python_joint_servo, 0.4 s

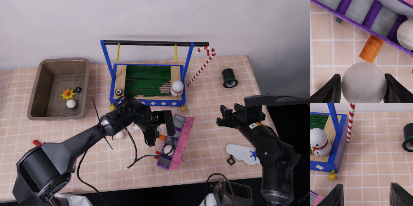R joints -18 44 -42 26 45 -31, 250 -306 263, 77 6 -63, 6 -100 -2, 39. L joints -51 108 -87 -13 60 41, 235 -61 129, 1 -27 -96, -100 -4 1, 39. Camera 4 -29 856, 43 -5 -90, -8 -100 2
right.servo_j([-0.307, 0.772, -0.727, 0.445, 0.785, -0.547])
right.gripper.move(0.039)
left.servo_j([-0.883, 1.881, -1.519, -0.225, 1.045, 0.723])
left.gripper.move(0.039)

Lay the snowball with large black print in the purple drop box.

right.gripper.move(0.040)
left.servo_j([-1.004, 1.790, -1.436, -0.256, 1.023, 0.743])
left.gripper.move(0.034)
